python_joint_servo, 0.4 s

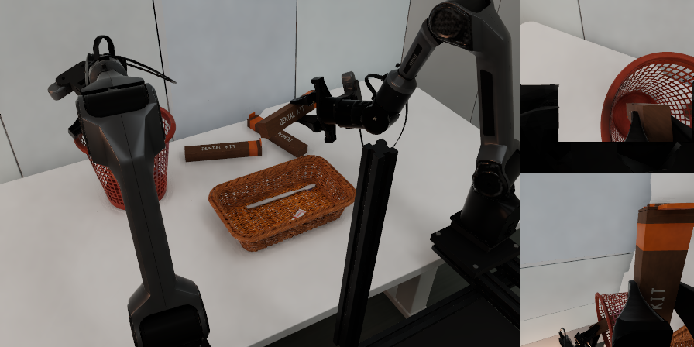R joints 15 113 -35 -1 -52 91, 409 -158 181, 87 34 -35, -34 -9 -94, 35. L joints -17 117 -90 15 37 -41, 523 252 204, 57 3 -82, 31 -93 18, 24. Camera -431 415 829, 67 -38 -63, -49 -87 0
right.servo_j([0.257, 1.964, -0.611, -0.018, -0.910, 1.596])
right.gripper.move(0.035)
left.servo_j([-0.292, 2.048, -1.572, 0.253, 0.651, -0.724])
left.gripper.move(0.024)

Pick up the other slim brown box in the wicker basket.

right.gripper.move(0.030)
left.servo_j([-0.293, 2.048, -1.571, 0.257, 0.650, -0.727])
left.gripper.move(0.051)
